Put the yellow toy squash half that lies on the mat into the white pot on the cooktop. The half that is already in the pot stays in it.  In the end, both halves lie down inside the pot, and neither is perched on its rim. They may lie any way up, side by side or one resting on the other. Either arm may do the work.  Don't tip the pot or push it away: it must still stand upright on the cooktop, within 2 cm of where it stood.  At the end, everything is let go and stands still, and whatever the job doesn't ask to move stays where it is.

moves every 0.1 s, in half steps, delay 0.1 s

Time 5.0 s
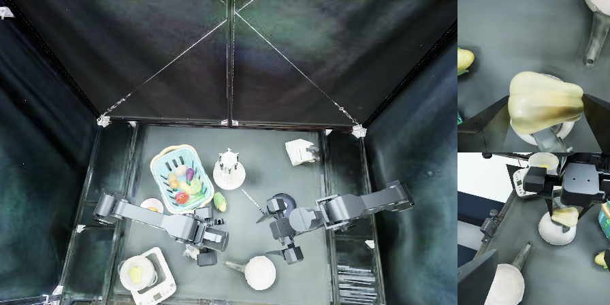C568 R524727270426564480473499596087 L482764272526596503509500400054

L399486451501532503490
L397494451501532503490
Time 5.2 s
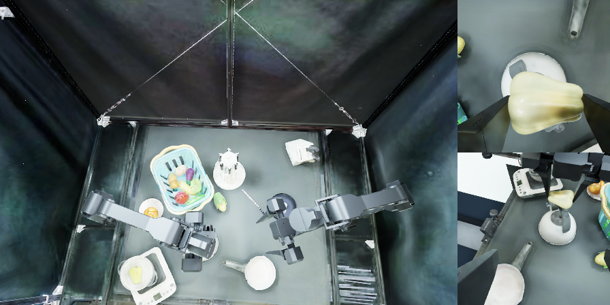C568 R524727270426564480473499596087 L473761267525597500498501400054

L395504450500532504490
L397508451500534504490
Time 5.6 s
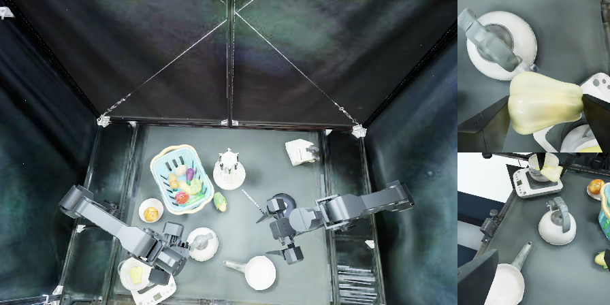C568 R524727270426564480473499596087 L452762257522597494475500403054

L399528451501528503490
L400528454501526503490
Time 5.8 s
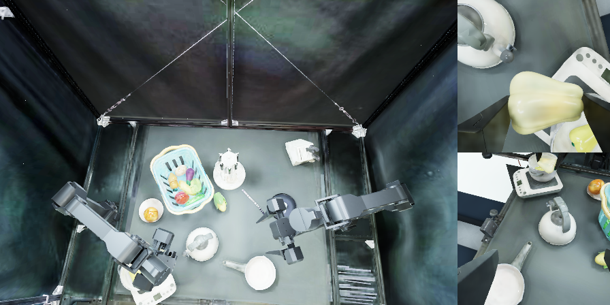C568 R524727270426564480473499596087 L441764252521598492464500407054

L413528459499520502490
L422526464499516502490
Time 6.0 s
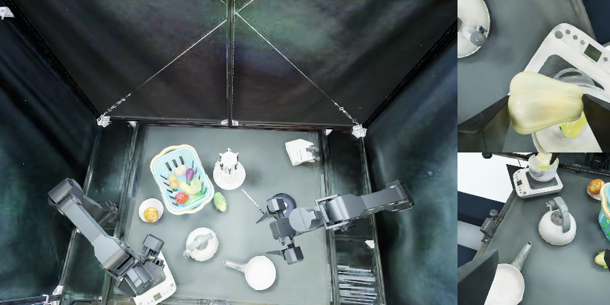C568 R524727270426564480473499596087 L431767248519598491456500410054

L441524474500510500490
L454518480500508500490
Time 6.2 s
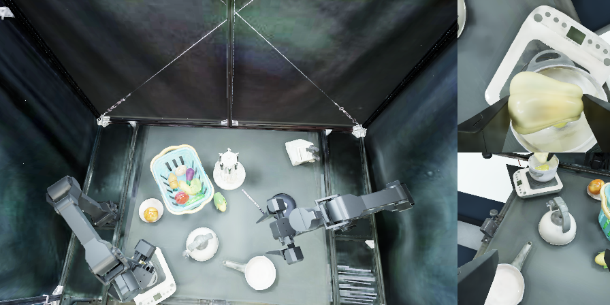C568 R524727270426564480473499596087 L424769244518598490452500412054

L473510488
L481506492
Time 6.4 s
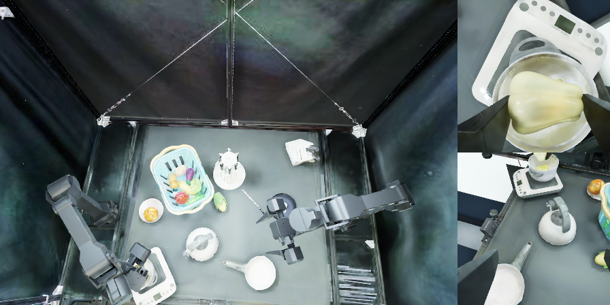C568 R524727270426564480473499596087 L420771243518598489450500414054

L493504496
hold
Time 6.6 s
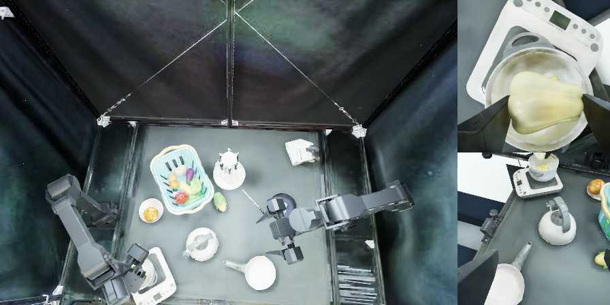C568 R524727270426564480473499596087 L419771242518598489450500414054

hold
hold
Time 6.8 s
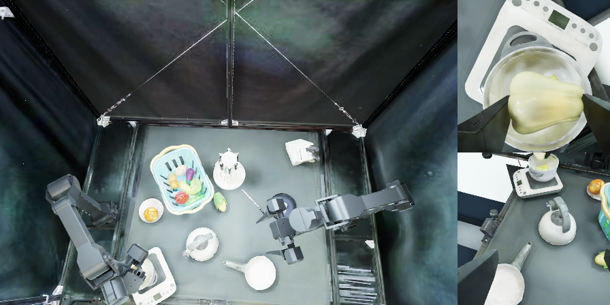C568 R524727270426564480473499596087 L418771242518598489450500414054

L501510503
L502520505
L502534505500502500490
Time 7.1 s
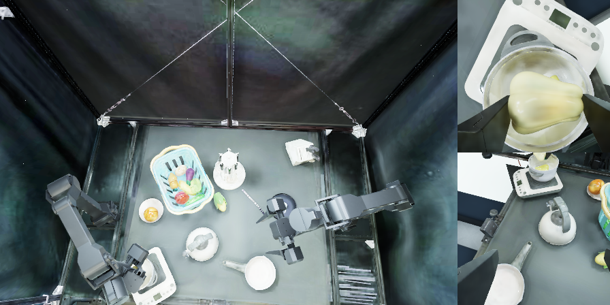C568 R524727270426564480473499596087 L419773242518598489450500413054

L501542503
L499542502500504500490
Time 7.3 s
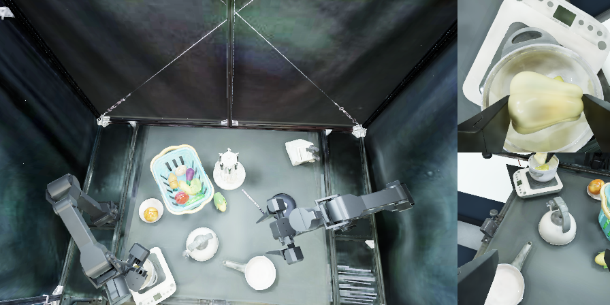C568 R524727270426564480473499596087 L419776243518598489449500414054

L501536503
L500528500
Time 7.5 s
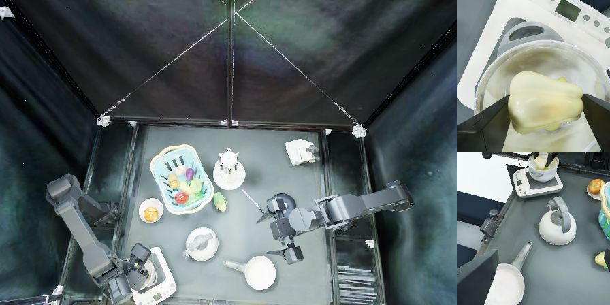C568 R524727270426564480473499596087 L419780243518598489449500414054

L500522500
L500512500
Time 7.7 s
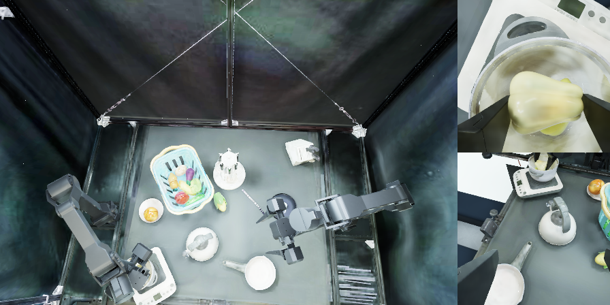C568 R524727270426564480473499596087 L419783243518598489448500414054

L500506500
L498504499
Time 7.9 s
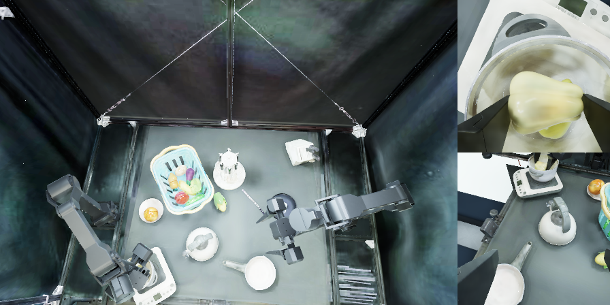C568 R524727270426564480473499596087 L419784244518598489448500414054

hold
hold
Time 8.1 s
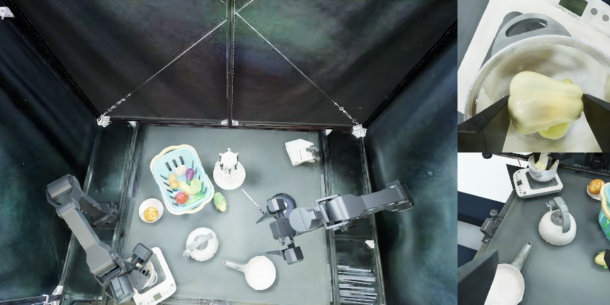C568 R524727270426564480473499596087 L419784244518598489448500414054

hold
L501500498500500500516
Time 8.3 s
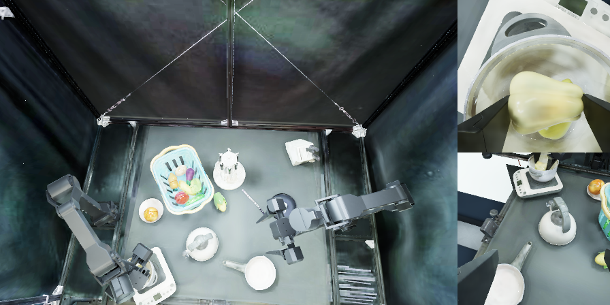C568 R524727270426564480473499596087 L419784244518598489448500414054

L501500498500500500516
L500500500502500501515
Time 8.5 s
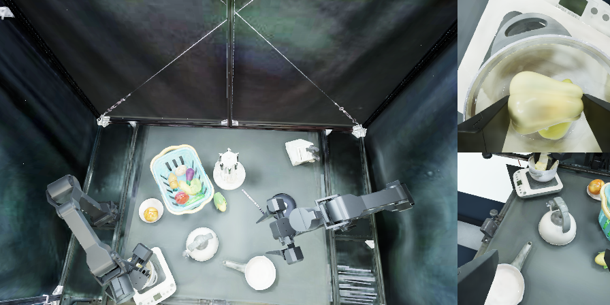C568 R524727270426564480473499596087 L419784244518598489448500414062

hold
hold
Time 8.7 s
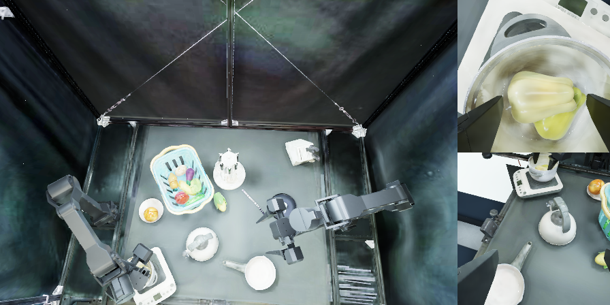C568 R524727270426564480473499596087 L419784243518598489448500414068

hold
hold
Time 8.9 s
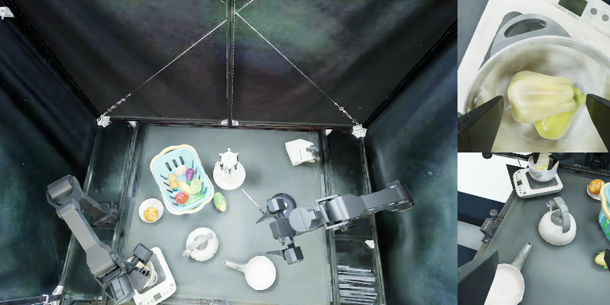C568 R524727270426564480473499596087 L419784243518598489448500415068

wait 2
L500490500
L500480500
L499462502
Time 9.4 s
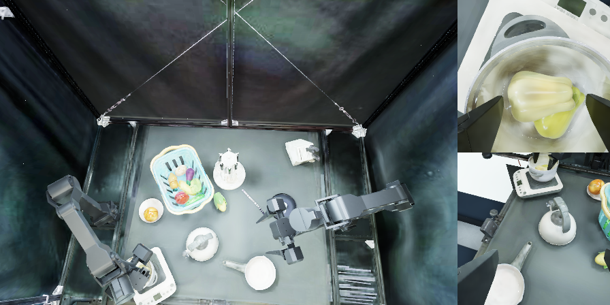C568 R524727270426564480473499596087 L419783243518598490448500415068

L502448501
L499436502498500499518
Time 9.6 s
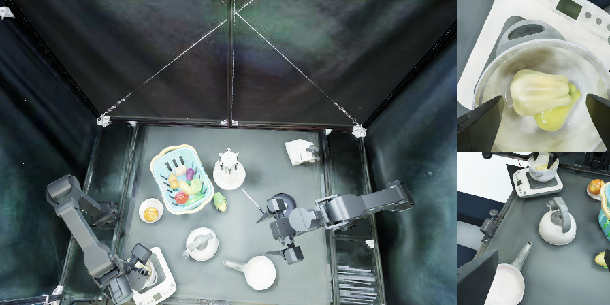C568 R524727270426564480473499596087 L419779243518598490448500415068

L498432504498500499518
L494436508500500500507
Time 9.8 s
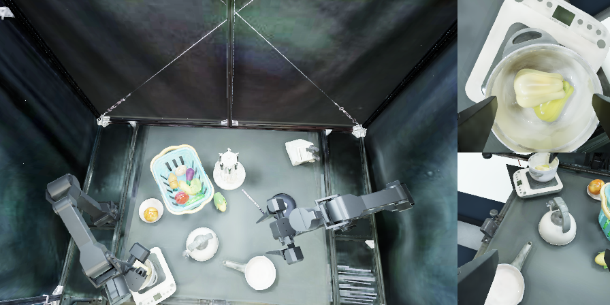C568 R524727270426564480473499596087 L419772243518598489448500415083

L492444511
L493462510
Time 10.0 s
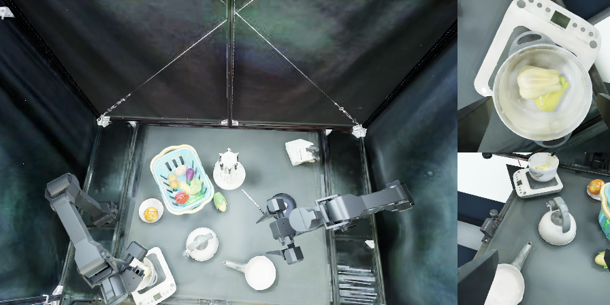C568 R524727270426564480473499596087 L418766244518598489448500415086

L494478508
L497492505
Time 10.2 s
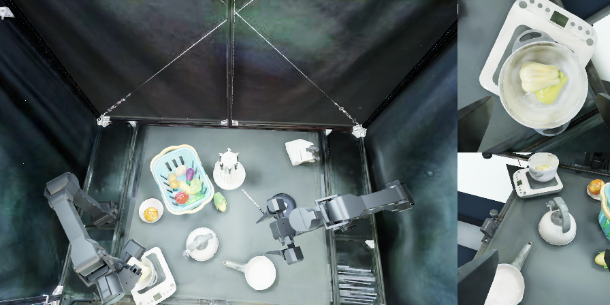C568 R524727270426564480473499596087 L418763245518598489448500415086

hold
hold
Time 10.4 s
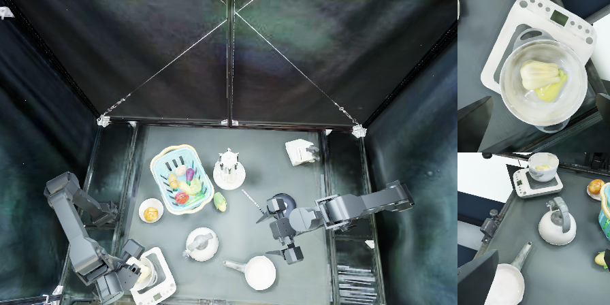C568 R524727270426564480473499596087 L417762245518598489448500415086

hold
hold
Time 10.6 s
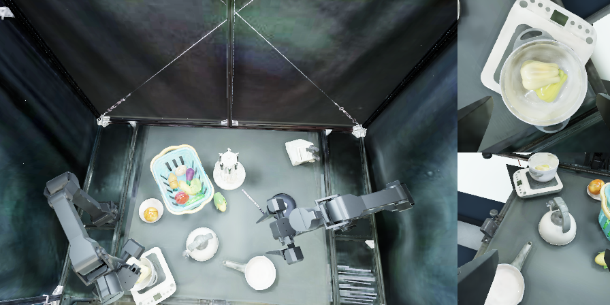C568 R524727270426564480473499596087 L417762245518598489448500415086

hold
hold
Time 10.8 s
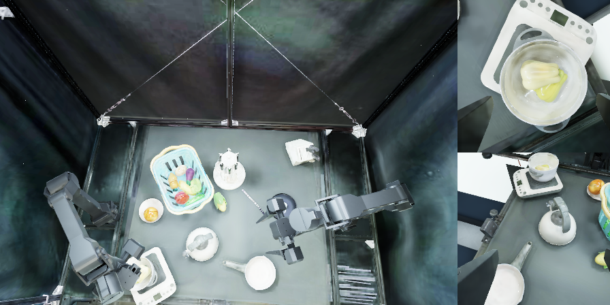C568 R524727270426564480473499596087 L417762245518598489448500415086

hold
hold
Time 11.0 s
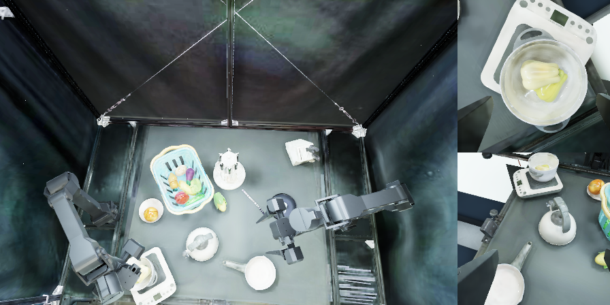C568 R524727270426564480473499596087 L417762245518598489448500415086

hold
hold
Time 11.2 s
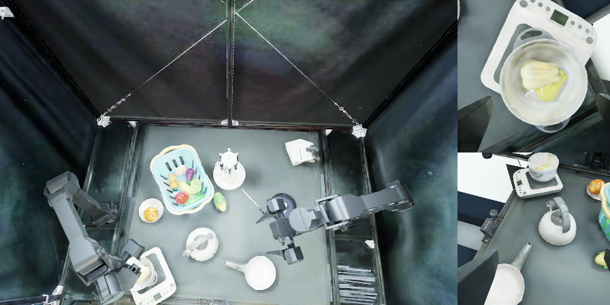C568 R524727270426564480473499596087 L417762245518598489448500415086

hold
hold
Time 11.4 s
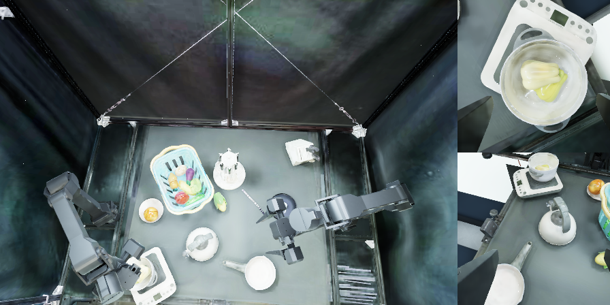C568 R524727270426564480473499596087 L417762245518598489448500415086

hold
hold
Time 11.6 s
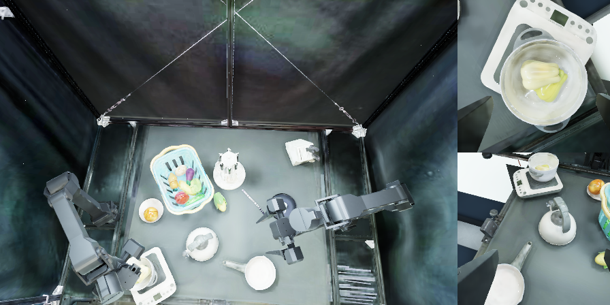C568 R524727270426564480473499596087 L417762245518598489448500415086

done
